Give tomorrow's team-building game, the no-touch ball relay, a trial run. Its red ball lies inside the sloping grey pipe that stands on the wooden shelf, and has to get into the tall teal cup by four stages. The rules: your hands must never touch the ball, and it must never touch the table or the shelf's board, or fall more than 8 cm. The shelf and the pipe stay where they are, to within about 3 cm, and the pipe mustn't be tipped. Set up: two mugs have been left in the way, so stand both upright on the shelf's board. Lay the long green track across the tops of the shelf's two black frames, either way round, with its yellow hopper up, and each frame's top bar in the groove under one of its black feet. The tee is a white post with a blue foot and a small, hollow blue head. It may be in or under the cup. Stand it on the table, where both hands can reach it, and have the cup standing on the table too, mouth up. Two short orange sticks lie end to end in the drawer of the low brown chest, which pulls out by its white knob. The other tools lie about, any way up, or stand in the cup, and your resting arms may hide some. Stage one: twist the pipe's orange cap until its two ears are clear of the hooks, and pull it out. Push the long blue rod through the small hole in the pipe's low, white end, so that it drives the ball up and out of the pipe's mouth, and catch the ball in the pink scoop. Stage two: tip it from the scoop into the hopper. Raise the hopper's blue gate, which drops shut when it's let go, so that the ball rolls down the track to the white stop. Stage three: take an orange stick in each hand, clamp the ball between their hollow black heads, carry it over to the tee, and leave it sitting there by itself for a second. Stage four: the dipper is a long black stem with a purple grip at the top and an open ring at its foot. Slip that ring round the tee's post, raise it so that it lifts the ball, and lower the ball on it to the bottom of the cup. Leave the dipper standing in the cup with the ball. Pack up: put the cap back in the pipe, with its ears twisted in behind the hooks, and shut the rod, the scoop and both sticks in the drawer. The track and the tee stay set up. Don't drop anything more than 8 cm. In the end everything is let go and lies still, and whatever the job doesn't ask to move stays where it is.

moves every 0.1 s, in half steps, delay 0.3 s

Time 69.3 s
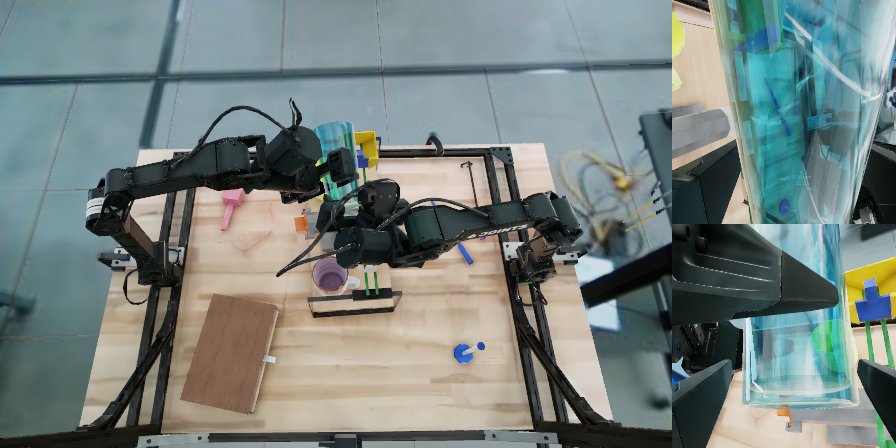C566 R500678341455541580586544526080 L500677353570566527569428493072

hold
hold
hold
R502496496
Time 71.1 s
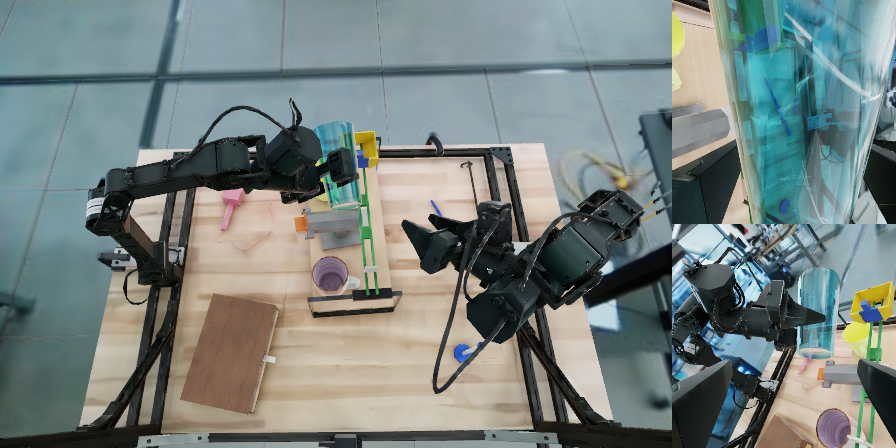C566 R530646315431524568564564542080 L500677353570566527569428493072

R509494500
hold
hold
hold
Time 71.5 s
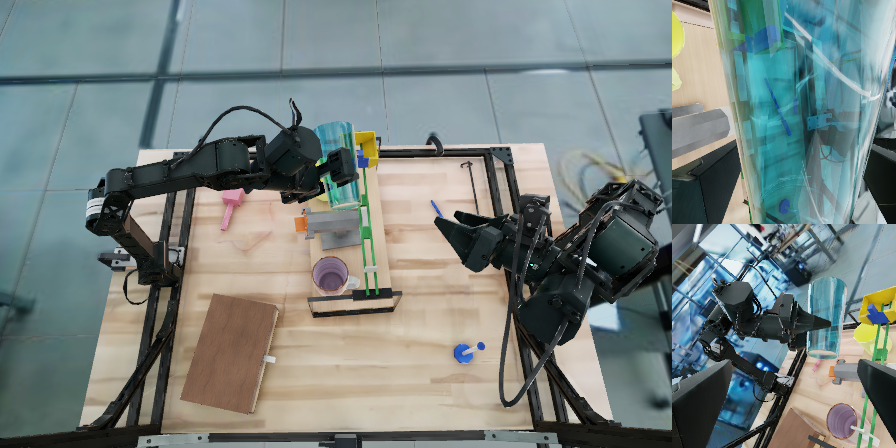C566 R538640313426521564557569544080 L500677353570566527569428493072

hold
L505502497502502499490
L522502490506508499490
L542504481511514496490
L562506467519522494490
L577508454525530491490
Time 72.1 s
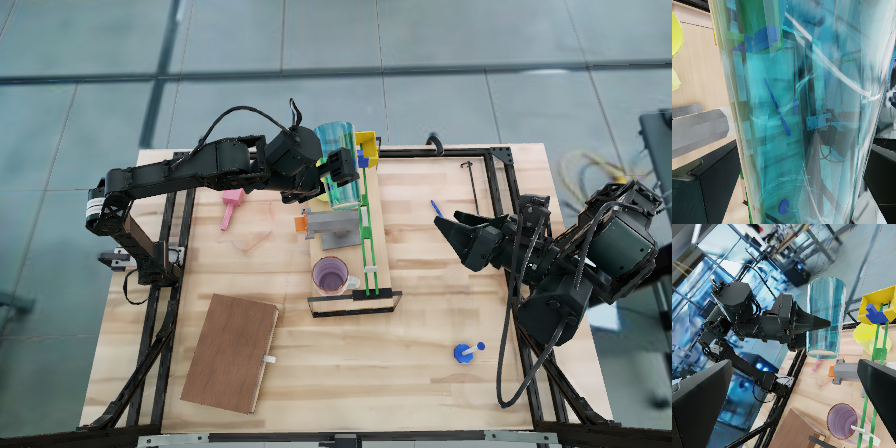C566 R538640313426521564557570543080 L501677352571565527569428492072

L590512440531536489490
L598514426534540487490
L600516413539542484490
L600522401542542481490
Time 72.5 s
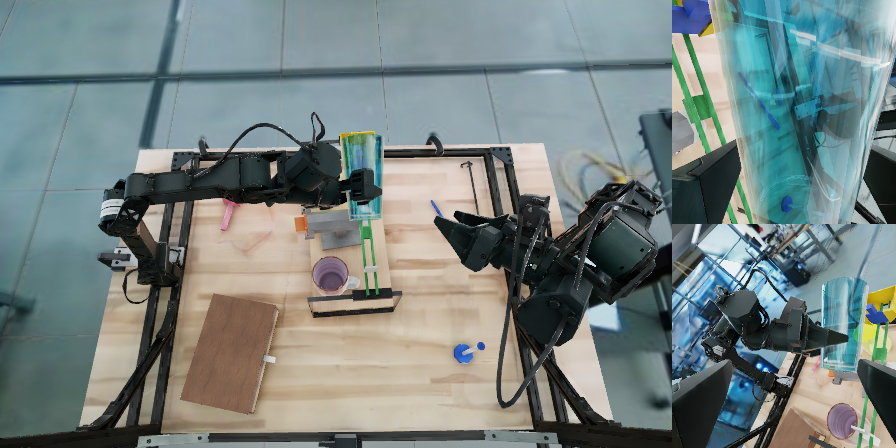C566 R538640313426521564557570543080 L516680343579557522561428467072

L595522388544542477490
L587528379546540476490
L576530371548540475490
L564534369547538473490
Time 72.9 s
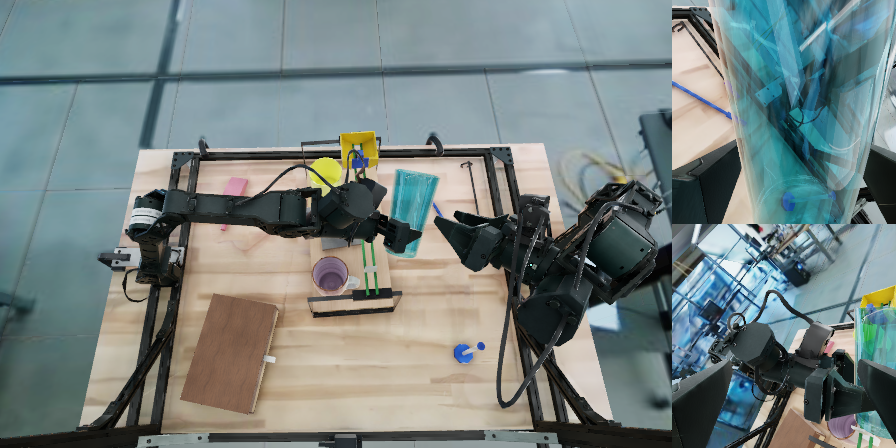C566 R538640313426521564557570543080 L533684327589544511540435436072

L549536368544534472490
L537534371543530471490
L525534378540526470490
L513534386536522470490
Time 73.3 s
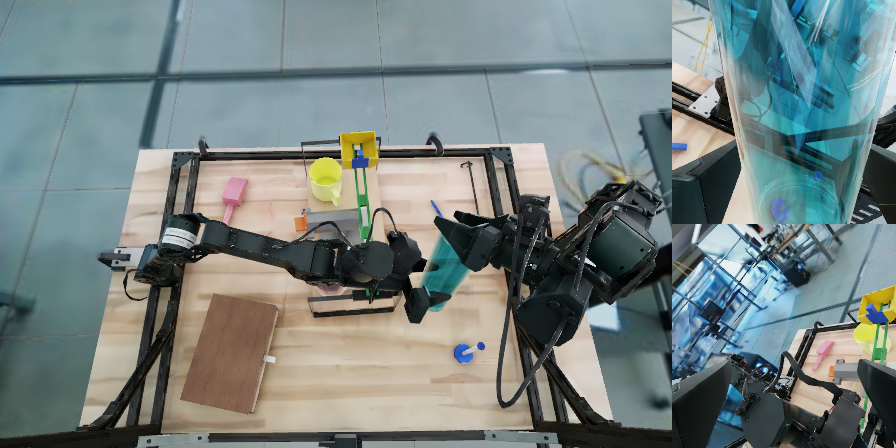C566 R538640313426521564557570543080 L547692301596526495508455411072

L504532399531520473490
L498526416526516476490
L495520434521512481490
L493516451517508486490
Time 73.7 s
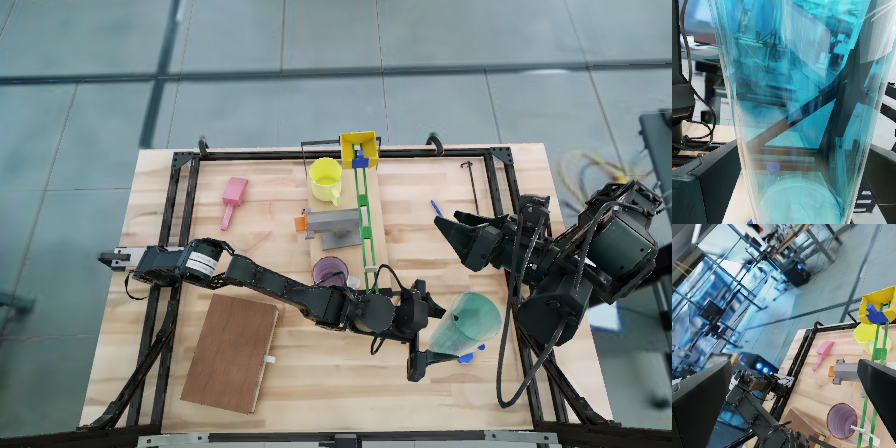C566 R538640313426521564557570543080 L551700276598510481483482403072

L495506471508504491490
L499502489
hold
hold
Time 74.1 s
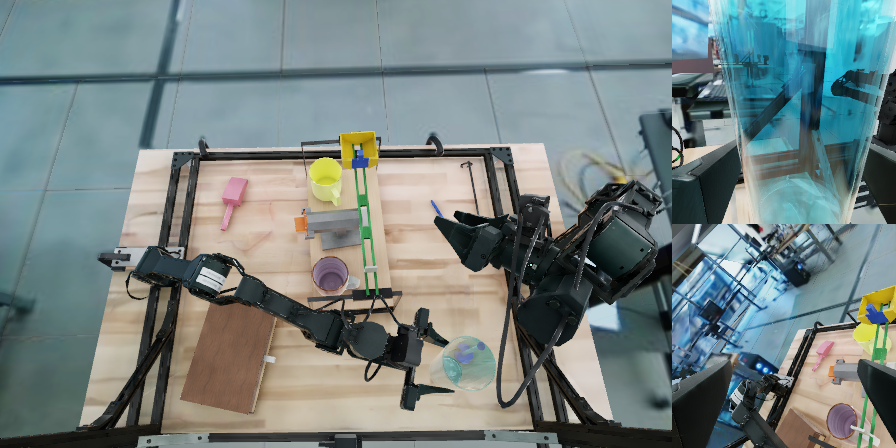C566 R538640313426521564557570543080 L550705264596501473473498404072

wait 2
L503518498
L510572494
L513630495
L508666498
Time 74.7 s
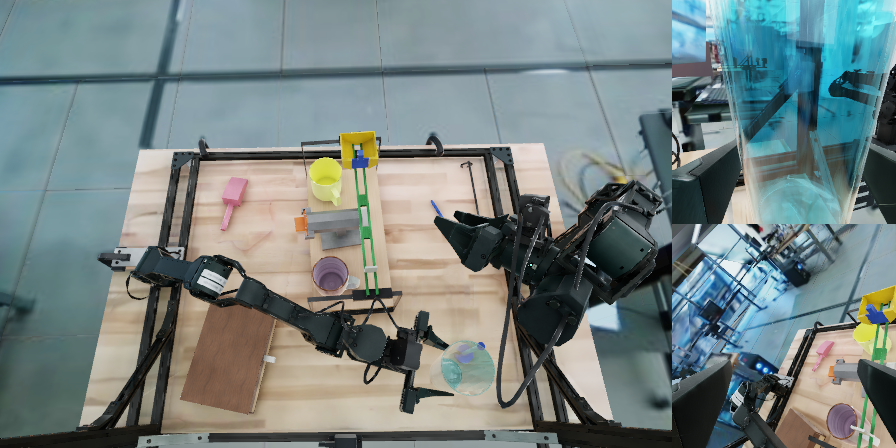C566 R538640313426521564557569543080 L550706263596500473473499404072

L498656501
L495604503
L497542502
L500506500
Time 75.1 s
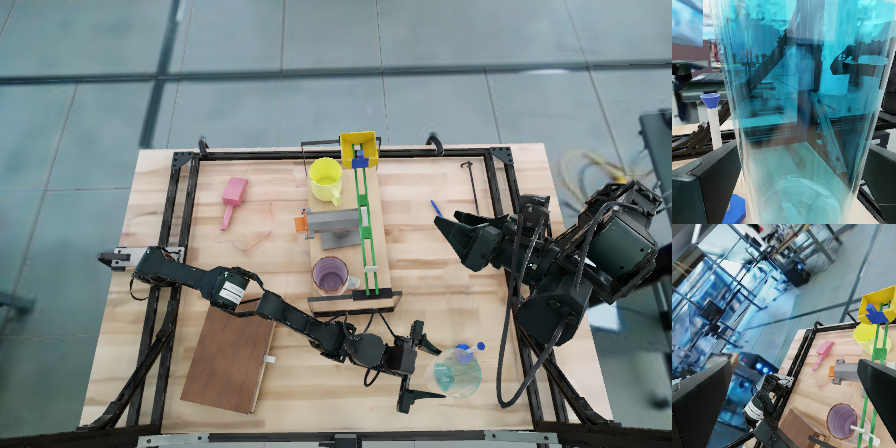C566 R538640313426521564557569543080 L551731263596501473473499404072

L501494502
hold
hold
hold
